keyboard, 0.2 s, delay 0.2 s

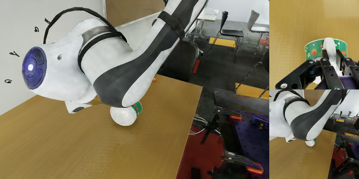R -41 350 428, 34 69 64, 89 -1 -46, 16. Camera 493, 1 59 81, 100 -2 0

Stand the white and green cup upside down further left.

> a10 r10 s25 k3 j2 x16
